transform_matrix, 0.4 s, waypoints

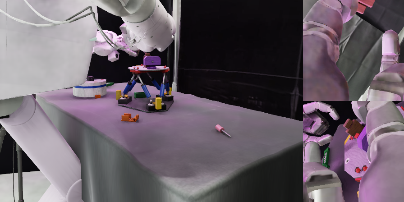R 338 -115 289, 83 51 23, 53 -85 -2, 50, tips -56 -67 199, -53 -127 198, -27 -78 95, -8 -80 90, 11 -87 79. L 442 85 215, -2 -82 -57, 96 -17 22, 37, tips -52 72 195, -51 119 195, -30 81 94, -8 84 90, 10 90 79. Camera -225 -891 267, 58 78 -22, 80 -60 0
right matrix: -0.186 0.531 0.826 0.338 -0.139 -0.847 0.513 -0.115 0.973 -0.019 0.232 0.289; gripper: 0.050; thumb: -0.056 -0.067 0.199; index: -0.053 -0.127 0.198; middle: -0.027 -0.078 0.095; ring: -0.008 -0.080 0.090; little: 0.011 -0.087 0.079
left matrix: 0.281 0.960 -0.018 0.442 0.541 -0.174 -0.823 0.085 -0.793 0.222 -0.568 0.215; gripper: 0.037; thumb: -0.052 0.072 0.195; index: -0.051 0.119 0.195; middle: -0.030 0.081 0.094; ring: -0.008 0.084 0.090; little: 0.010 0.090 0.079

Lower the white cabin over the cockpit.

right matrix: -0.187 0.530 0.827 0.338 -0.138 -0.848 0.512 -0.115 0.973 -0.018 0.232 0.288; gripper: 0.054; index: -0.052 -0.126 0.198
left matrix: 0.131 0.984 0.119 0.398 0.661 0.003 -0.750 0.230 -0.739 0.177 -0.650 0.153; gripper: 0.040; index: -0.051 0.118 0.195
